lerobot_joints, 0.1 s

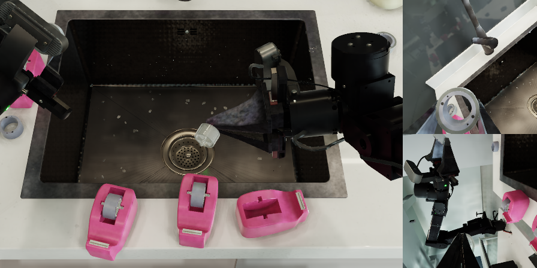R joints 16 89 55 8 -72 69, 298 -37 170, -3 99 -13, -10 -13 -99, 3. L joints -10 77 51 9 11 34, 423 191 190, 89 -36 -28, -45 -75 -48, 42. Camera -22 -2 686, 51 -2 -86, -3 -100 1
{"right_j1.pos": 16.0, "right_j2.pos": 88.9, "right_j3.pos": 55.0, "right_j4.pos": 7.8, "right_j5.pos": -71.8, "right_j6.pos": 68.9, "right_grip.pos": 4, "left_j1.pos": -9.9, "left_j2.pos": 76.7, "left_j3.pos": 51.3, "left_j4.pos": 9.4, "left_j5.pos": 10.9, "left_j6.pos": 33.6, "left_grip.pos": 47}

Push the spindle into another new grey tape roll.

{"right_j1.pos": 16.0, "right_j2.pos": 88.9, "right_j3.pos": 55.0, "right_j4.pos": 7.8, "right_j5.pos": -71.8, "right_j6.pos": 68.9, "right_grip.pos": 0, "left_j1.pos": -14.3, "left_j2.pos": 67.0, "left_j3.pos": 39.5, "left_j4.pos": 23.1, "left_j5.pos": 17.6, "left_j6.pos": 45.2, "left_grip.pos": 35}
